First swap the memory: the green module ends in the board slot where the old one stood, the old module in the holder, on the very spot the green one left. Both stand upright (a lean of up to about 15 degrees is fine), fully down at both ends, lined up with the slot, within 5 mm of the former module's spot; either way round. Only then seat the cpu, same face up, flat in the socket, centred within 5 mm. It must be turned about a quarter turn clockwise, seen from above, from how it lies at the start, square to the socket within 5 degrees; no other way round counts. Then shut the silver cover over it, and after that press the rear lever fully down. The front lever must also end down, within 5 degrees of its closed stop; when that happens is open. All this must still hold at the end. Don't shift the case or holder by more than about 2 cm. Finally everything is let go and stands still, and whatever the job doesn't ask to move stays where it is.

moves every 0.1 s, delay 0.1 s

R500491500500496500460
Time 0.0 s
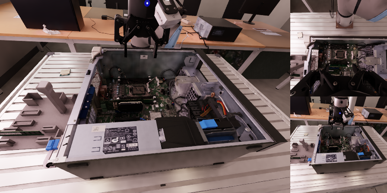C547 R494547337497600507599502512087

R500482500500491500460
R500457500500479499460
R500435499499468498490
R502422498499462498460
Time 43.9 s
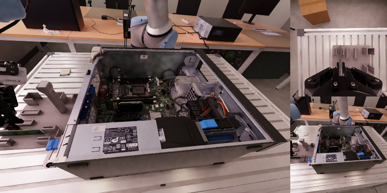C547 R410578290500600500491500600015

R496484534500517500540
R494478552500525500540
R491479573500534500536
R489481587500539500522
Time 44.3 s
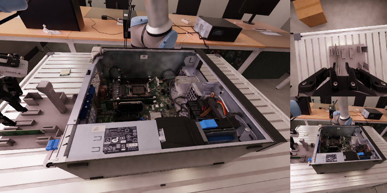C547 R409575297500600500502500600048

R488489597500543500509
R487495602500545500508
R487503604500546500500
R487508605500546500500
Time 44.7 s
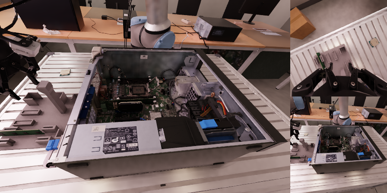C547 R405571322500600500540500592063

R488514605500547500500
R488518605500547500500
R488524602500546500500
R489529599500545500500
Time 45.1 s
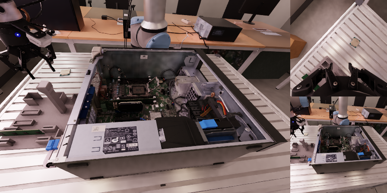C547 R402574347500600500572500569063

R491531585500540500500
R492532573500535500500
R495528555500528500500
R496524541500521500500
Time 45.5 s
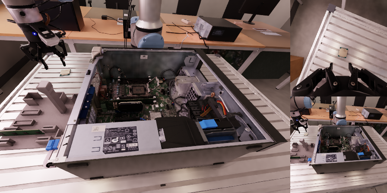C547 R399581367500600500591500542063

R498518529500515500500
R499515520500511500500
R500510512500507500500
R500507507500504499500
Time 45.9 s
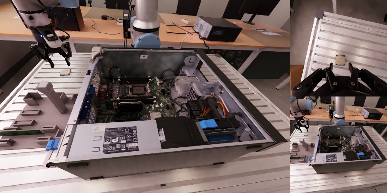C547 R398585374499600500595501531063

R500504504
R500503502
R501502501
hold
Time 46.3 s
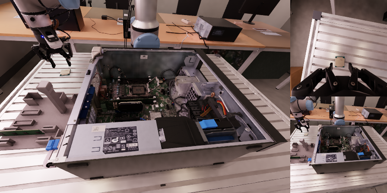C547 R398586375500600500596500530063

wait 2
R499509500
R498518500500501500500
R498523500
R499526501
R500524501
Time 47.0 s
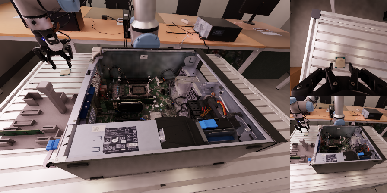C547 R398590375500600500596500529063

R500520501
R500515500
R500510500
R501507500
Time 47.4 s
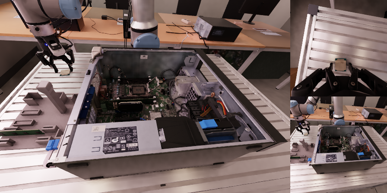C547 R398594375500600500596500529063

R501504500
R501503500500500500460
R501501500500500500460
R501501500500500500460
